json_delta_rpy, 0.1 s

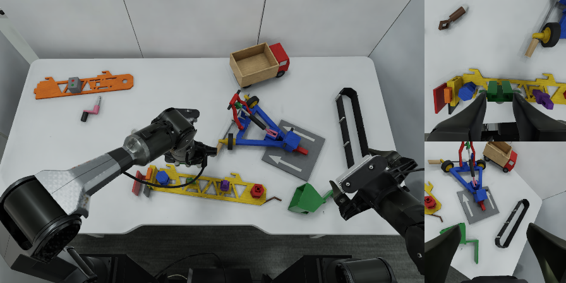R 196 -278 260, 71 11 -70, 54 -71 44, 90. L 272 76 128, 11 -1 -99, -7 -100 0, 35. Camera 2 -3 847, 40 2 -92, 1 -100 -2

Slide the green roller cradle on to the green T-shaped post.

{"right": {"grip": 0.91}, "left": {"position": {"x": -5.2, "y": -0.3, "z": -2.0}, "rotation": {"roll": 0.2, "pitch": 1.0, "yaw": -0.4}, "grip": 0.00}}
